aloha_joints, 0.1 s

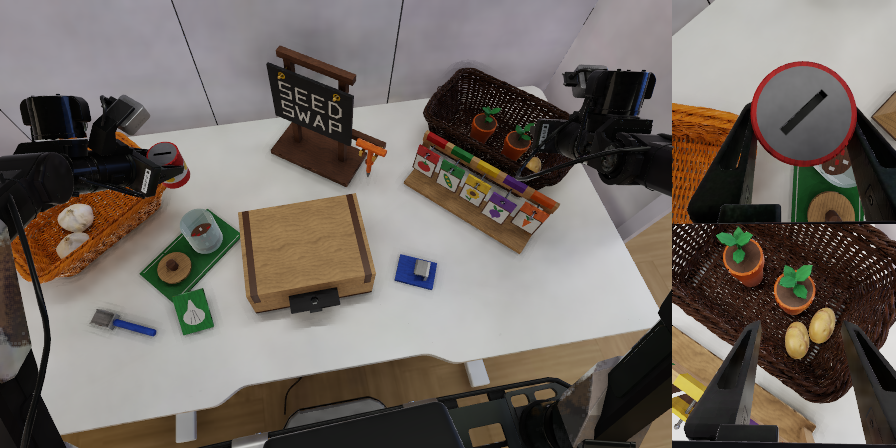R joints -13 110 -67 0 -1 0, 447 -445 189, 72 -19 -67, -25 -97 1, 53. L joints -3 128 -99 22 -28 29, 508 211 181, 53 -51 -68, -69 -72 1, 52. Camera 45 7 757, 46 -9 -89, -18 -98 0
[-0.060, 2.237, -1.722, 0.375, -0.489, 0.499, 0.53, -0.229, 1.916, -1.162, -0.007, -0.017, 0.004, 0.54]

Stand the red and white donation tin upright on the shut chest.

[-0.123, 2.182, -1.644, 0.322, -0.441, 0.437, 0.11, -0.229, 1.916, -1.162, -0.007, -0.017, 0.004, 0.53]
